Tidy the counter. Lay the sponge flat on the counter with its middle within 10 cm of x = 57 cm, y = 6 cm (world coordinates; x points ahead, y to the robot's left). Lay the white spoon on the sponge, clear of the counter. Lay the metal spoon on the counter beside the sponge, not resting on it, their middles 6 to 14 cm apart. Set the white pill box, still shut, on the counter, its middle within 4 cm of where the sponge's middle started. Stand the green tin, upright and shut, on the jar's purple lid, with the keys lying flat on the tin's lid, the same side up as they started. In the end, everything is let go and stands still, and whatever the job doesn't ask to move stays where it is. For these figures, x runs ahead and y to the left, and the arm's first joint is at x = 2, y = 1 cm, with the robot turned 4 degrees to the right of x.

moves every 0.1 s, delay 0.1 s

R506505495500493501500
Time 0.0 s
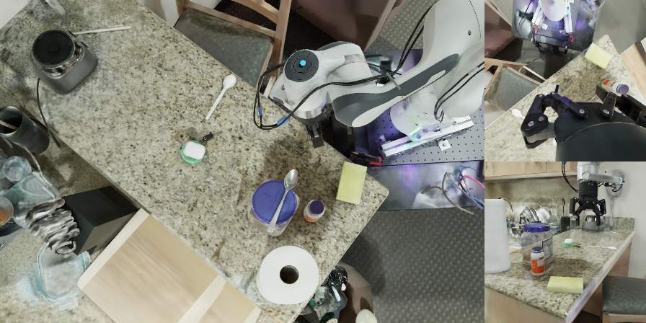C574 R550811356520598497523493403087e649726394

R513510490499487502500
R519516485499480504500
R524520483498477505500
R527520483498475506500
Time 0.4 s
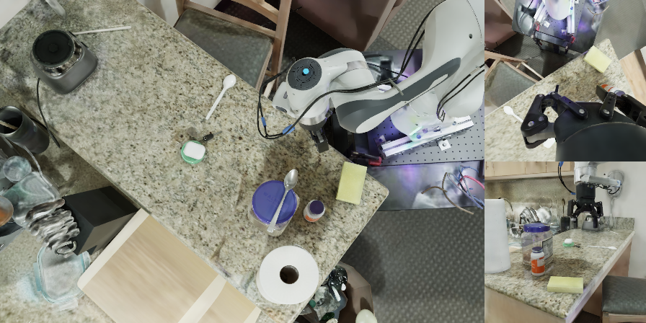C574 R554815351519598499540491409087e651726394

R528519485498475507500
R528519486498474508500
R528519486498474508500
R528519486498474508500
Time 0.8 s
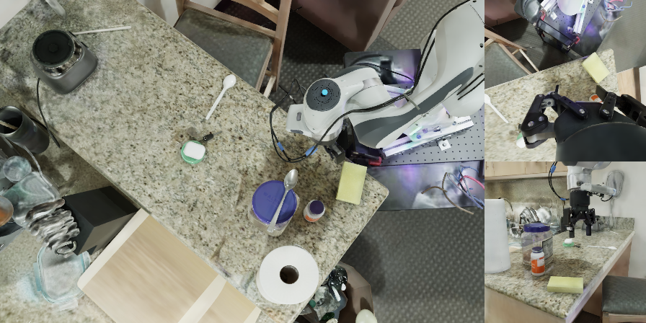C574 R560820345515599501559492420087e655726396

R527519487497474507500
R526519487497474507500
R526518487497474507500
R526519485497474507500
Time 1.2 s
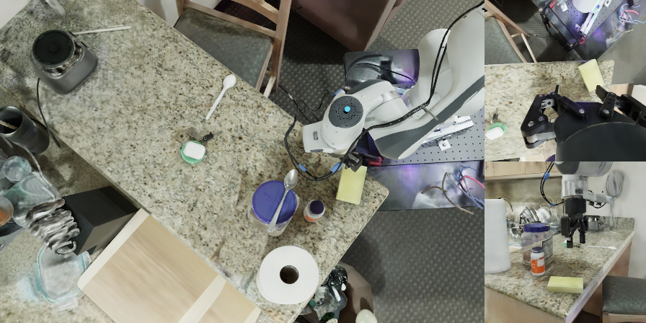C574 R569827339509600502580494441087e661727398

R526519484497474507500
R526519484497474507500
R524518486497475507500
R518513491497481505500
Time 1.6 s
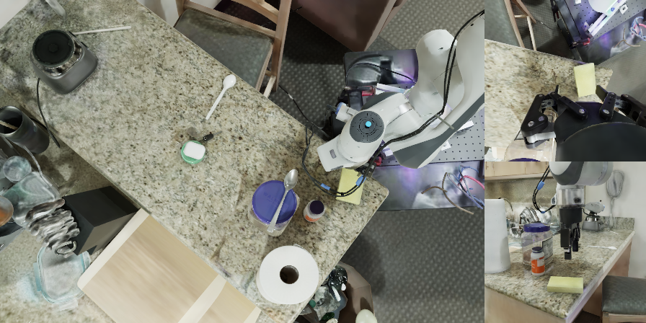C574 R575833334504600502592497461087e663728400

R516511493497487504500
R513509493497491503500
R512509493497494503500
R512508492497495502500
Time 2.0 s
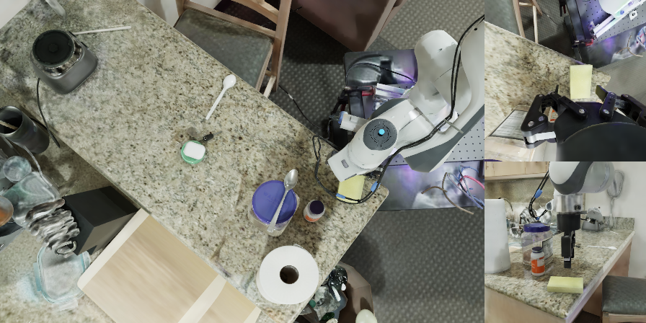C574 R579836332502600502596499471087e665728401

R510506494498496502500
R509505495498497502500
R507505495498498501500
R507506495497499501500
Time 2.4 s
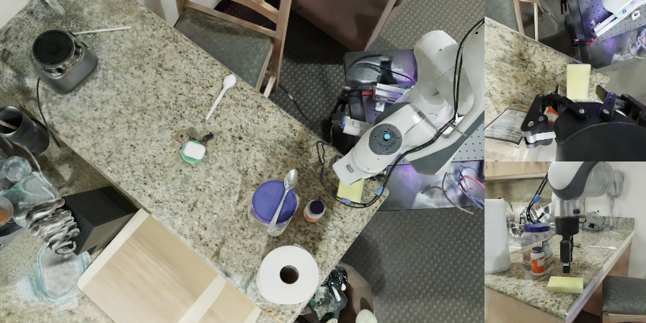C574 R581839331501600502596500474087e665728402

R507507495
R506506496
R505504496
R503502497
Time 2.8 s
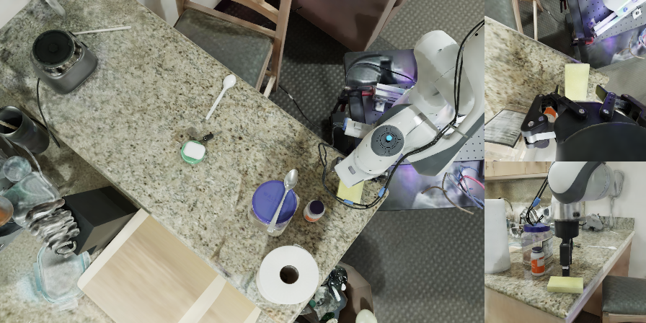C574 R582840330501600502597500474087e665728402

R502500497
R502500497
R502500497
R502500498
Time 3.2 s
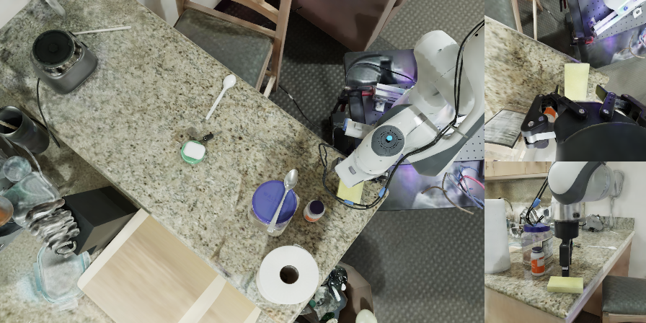C574 R582841329501600501596499474087e665728402

R502500500
hold
R501499501
hold
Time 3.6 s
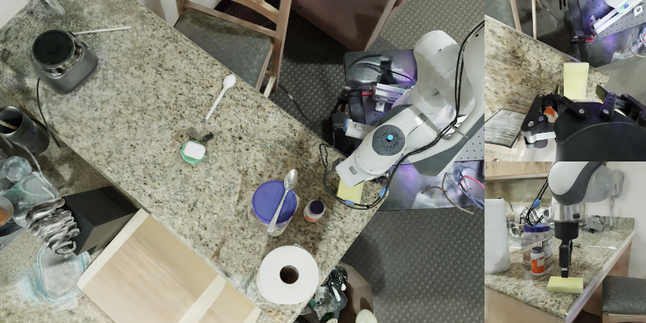C574 R583841329501600500597499474087e666728402

hold
hold
hold
hold
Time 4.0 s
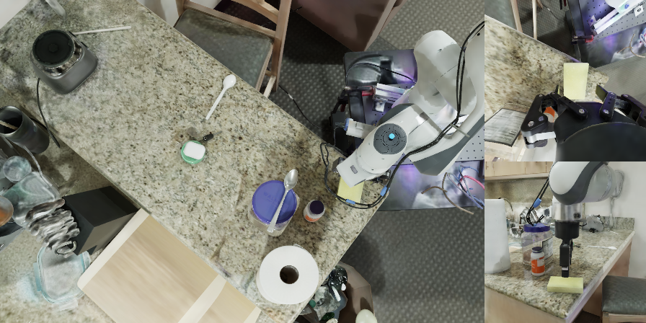C574 R583840329500600499597500474087e666728402

hold
R499508499
R499516498
R499516498
R499519497
R499518497
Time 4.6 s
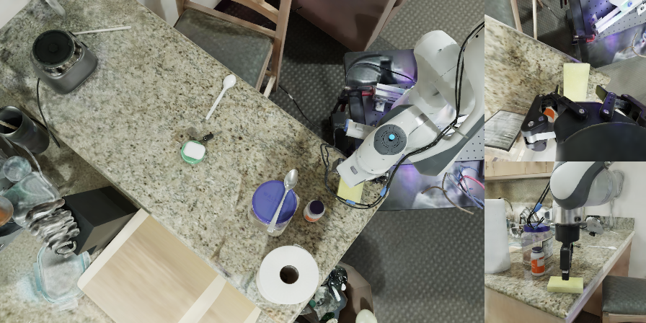C574 R583844329499600499597500474087e665728401

R499518497
R499516497
R499514497
R499513497
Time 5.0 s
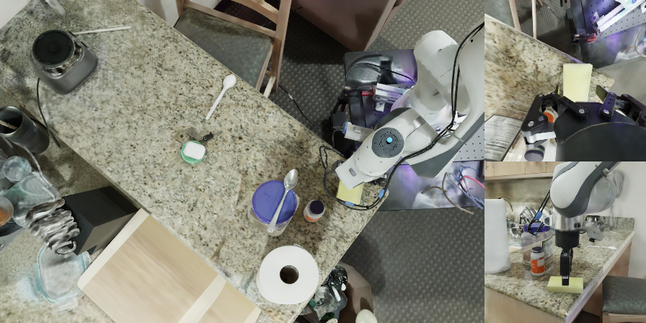C574 R583848329499600499597500475087e663727400

R499512497
R499513498
R499511498
R499508498
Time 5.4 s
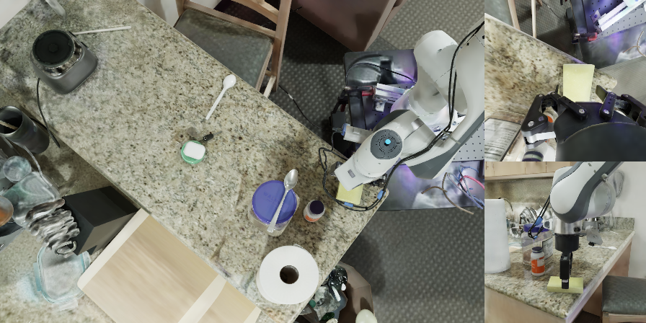C574 R583851329500600499597500475087e661727399

R499505498
R498503497
R498503498
R499503498
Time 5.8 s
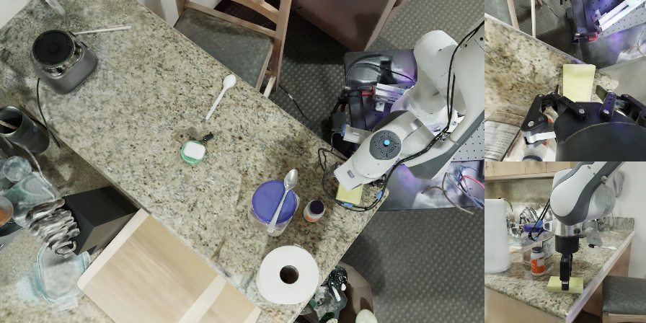C574 R583852329500600499597500475087e660727398

R499502498
R499500498
R498499498
R498498498
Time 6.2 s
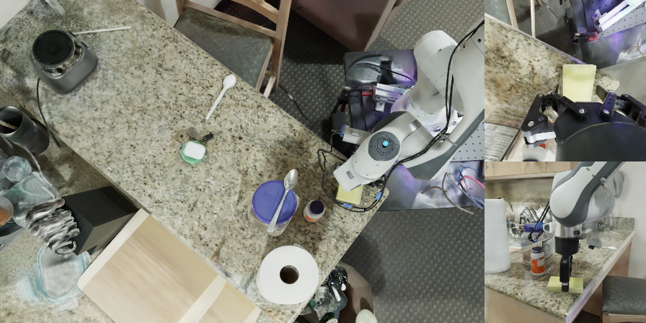C574 R583852329500600499597500475087e660727398

R499498498
R499499500
hold
hold
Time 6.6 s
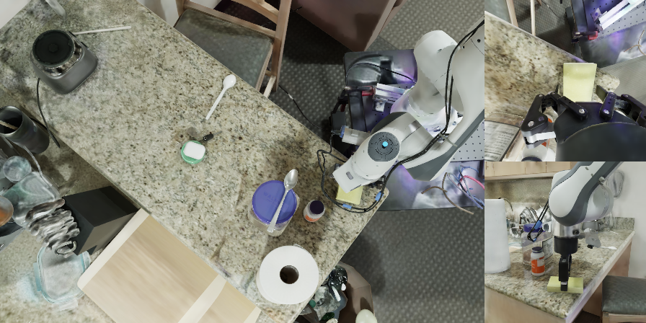C574 R582852328500600499597500474087e659727397

hold
R500500501501500500460
R500500501501500500460
R500500501501500500460
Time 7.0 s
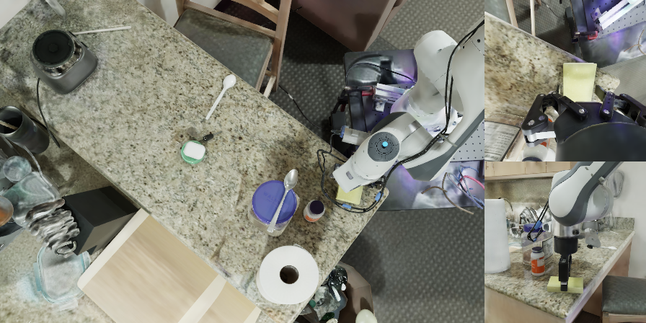C574 R582852328500600499597500474069e659727397

R500499501501500500460
R500499501501500500460
R500500502501500500460
R501500502501500500460
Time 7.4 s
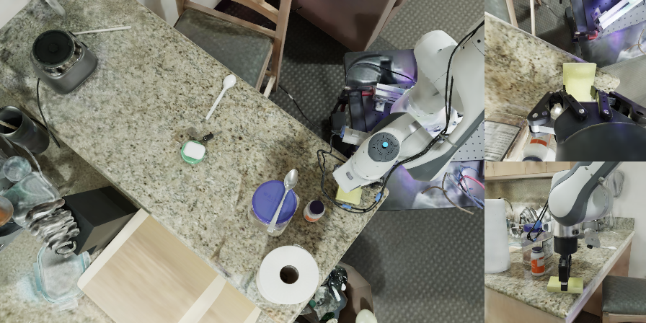C574 R582852328500600499596500474059e659727397

R500500502501500500460
hold
hold
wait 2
R496489503500502500490
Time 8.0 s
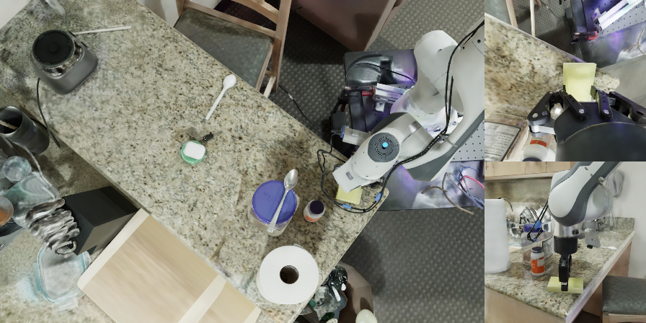C574 R582852329500600500596500473059e659727397

R492478504500504500490
R479475510500506500490
R468475516499507501490
R461479521499508501490
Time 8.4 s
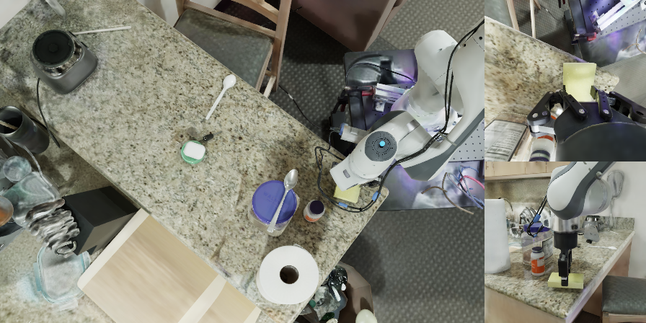C574 R578847330500600501595500469059e659727397

R458487523499509500490
R457493522499509500490
R456497520499508499490
R467501514500506499490
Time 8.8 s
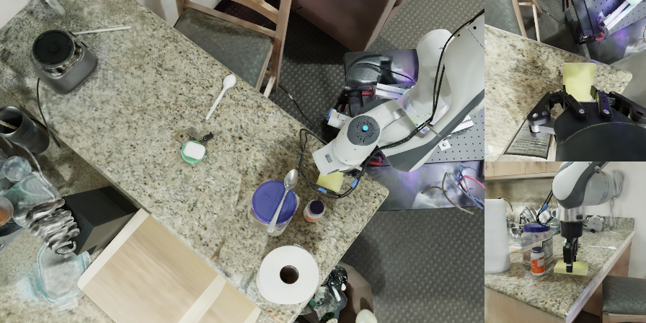C574 R564843339499600500591501458059e656726396

R466502513499505499490
R464502514499506499490
R458502516499507499490
R466502513499505499490
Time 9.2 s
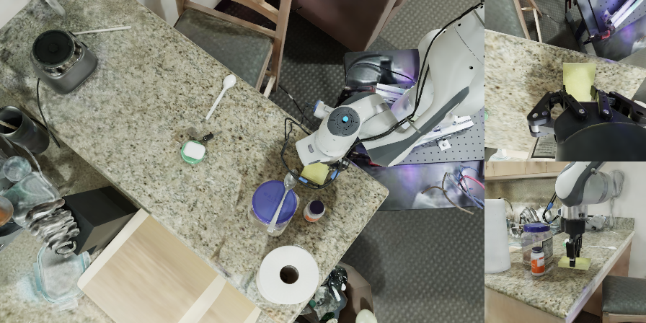C574 R555843343500600501588501453059e651726394

R464503513499506499490
R462503513499506500490
R457502516500507500490
R465502513500506500490
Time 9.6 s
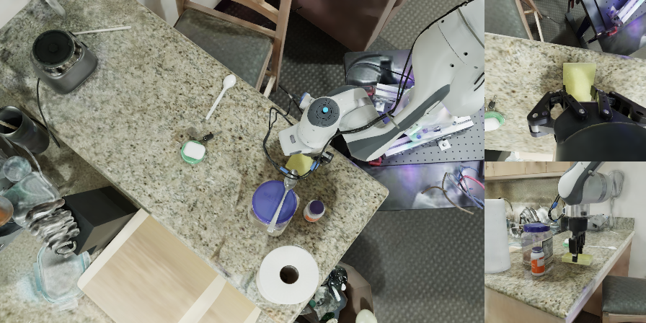C574 R545843348500600500585500447059e643726392

R463503513500506500490
R462503514499507499490
R457503516499508500490
R466503513499506499490
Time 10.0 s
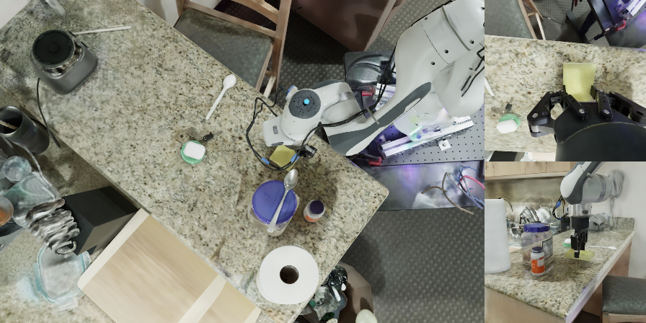C574 R534843353499600500581500441059e636726391

R464505514500506499490
R463506514500506499490
R461506515500507500490
R468506512500506499490
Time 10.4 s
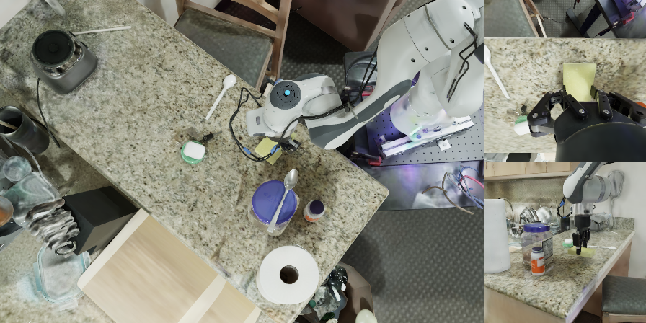C574 R524844358500600500576500435059e628728390

R472509511500504499490
R476511508
R479511507
R481510506
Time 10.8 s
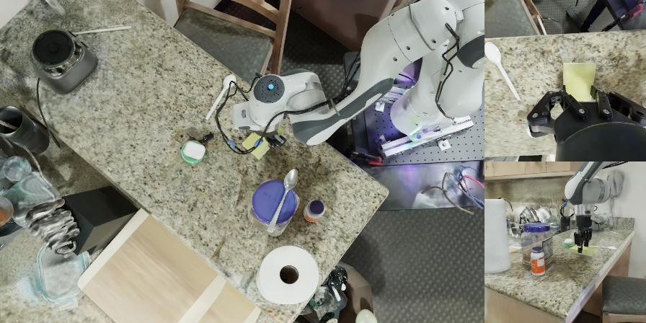C574 R516846361500600500573500432059e621730390

R484509505500500500490
R488507503
R491507502
R493508501
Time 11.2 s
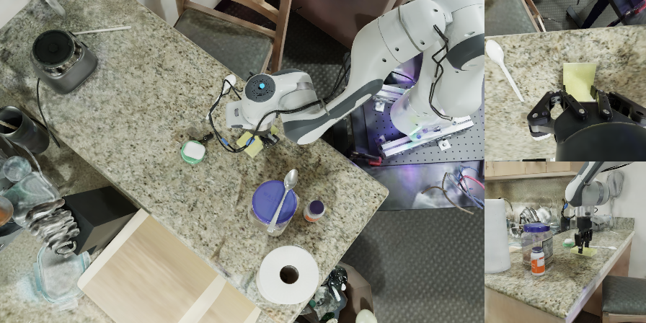C574 R513848362501600500573499431059e618731390

R494510501
R494511501
R494511501
R493508501
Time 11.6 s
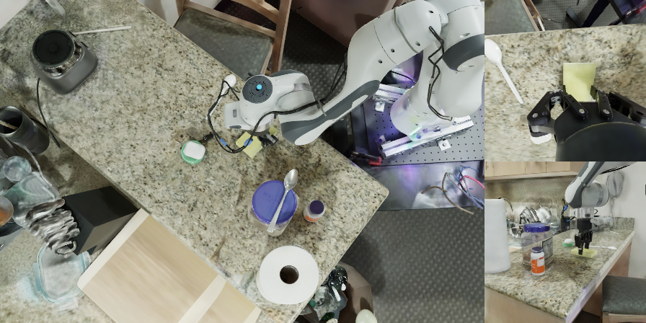C574 R513850363502600500572498431059e616732389

R493506500
R493504500500499503490
R494503500500498503490
R494503500500499503490
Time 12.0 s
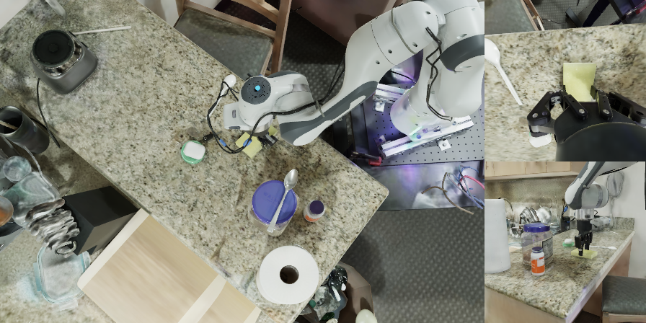C574 R513851363503600501573498431059e615732389

R494503499499499503490
R496503499
R498503499
R501502498
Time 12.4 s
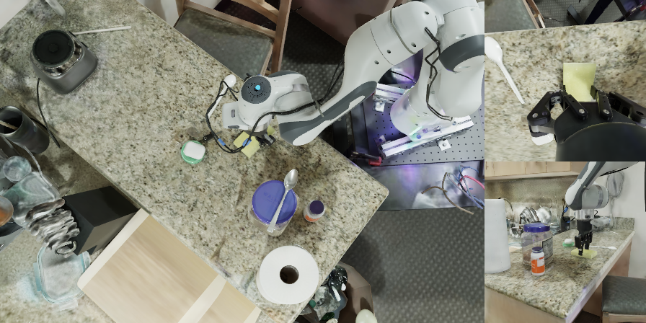C574 R511852363500600500572500431059e615732389

R502501498
R503500499
R503500500
R502500500
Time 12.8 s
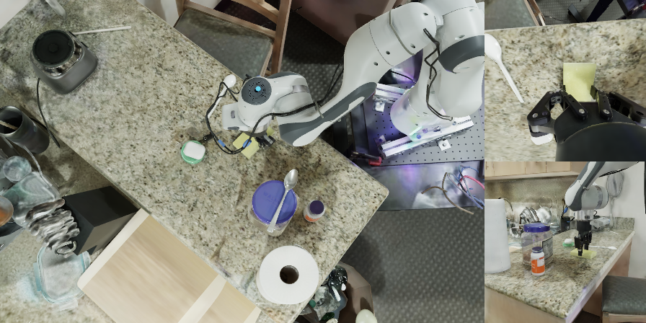C574 R511852363500600500573500432059e614732389

R502499500
R502499500
R502498500
R502498499
R502498499
R502498499
R502498499
R501499499
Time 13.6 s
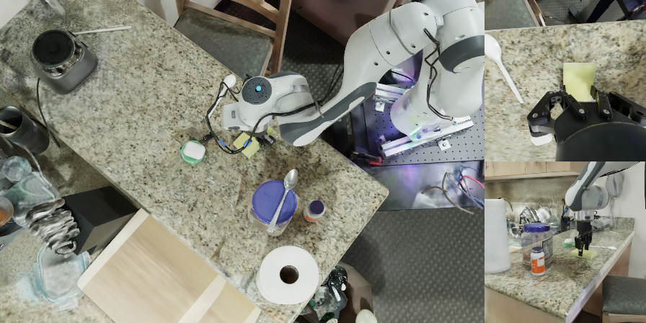C574 R511852363500600500573500432059e615732389

hold
hold
hold
hold
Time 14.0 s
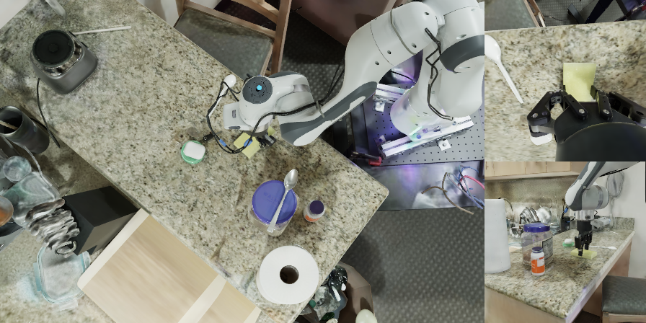C574 R512852363500600500573500432059e615732389

R500500500500500500529
R500500500500500500529
R500500500500500500529
R500500500500500500521
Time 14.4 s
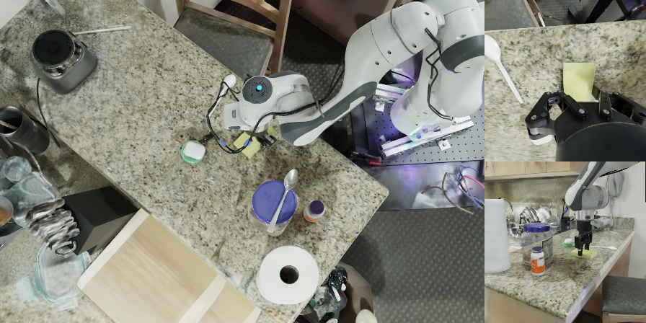C574 R512852363500600500573500432080e615732389

R500500500500500500512
hold
hold
hold
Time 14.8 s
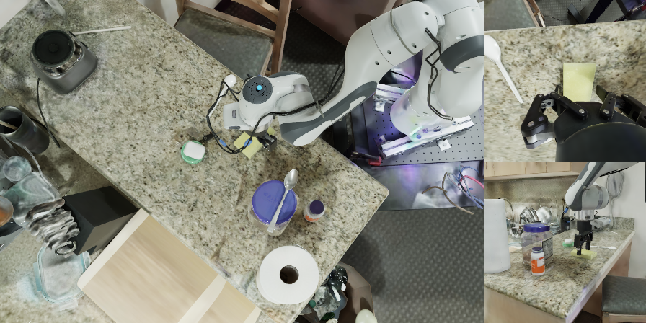C574 R512852363500600500573500432088e615732389

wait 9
R498491499500507500500
R496481499500515500500
R488476497500522500500
R481473496501527499500
R474476494501529498483
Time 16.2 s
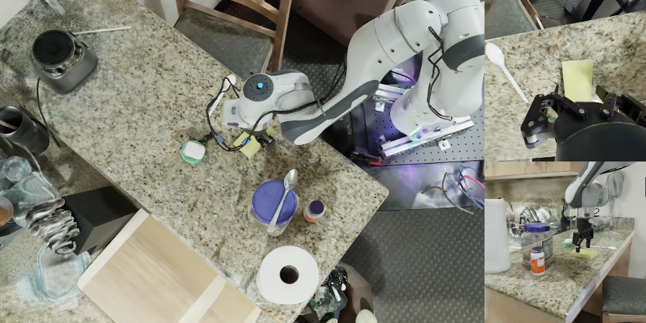C574 R509847362498600499562500421088e616732389

R470480493501530497483
R466487492501530497486
R463493491501530496500
R461497491501530496500
